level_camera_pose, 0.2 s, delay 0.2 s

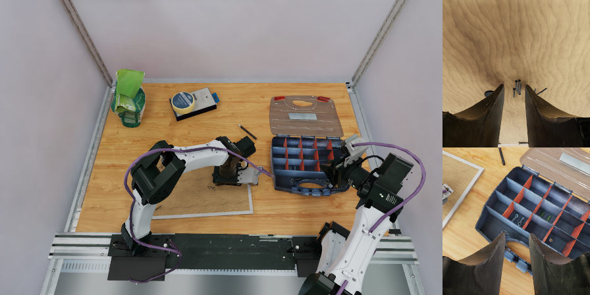R 310 744 359, -46 40 80, 87 -1 50, 30. L -26 947 391, 2 100 -1, -11 0 -99, 22. Camera 969, -2 87 49, 100 2 0
R577686340454540580587499550030 L494737348502600499489500401022

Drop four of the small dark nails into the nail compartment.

L493738347501600499486499401017
